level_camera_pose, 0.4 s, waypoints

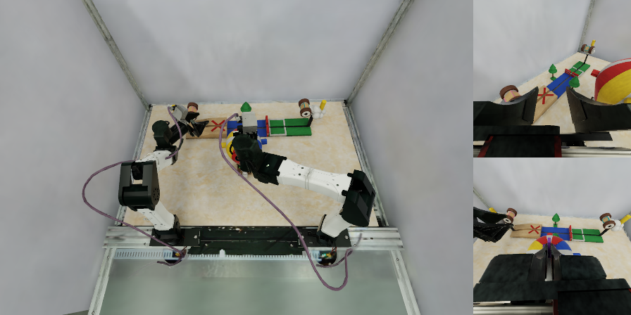R 1 673 490, -7 17 98, 100 1 7, 5. L -178 737 614, 72 -8 69, 70 0 -72, 61. Camera 972, -3 87 49, 100 4 0
R500668372493517598600501507005 L455684403572492569570500428061

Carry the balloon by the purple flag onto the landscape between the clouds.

R500665372493514599600505507000 L456684403572491569569500428061
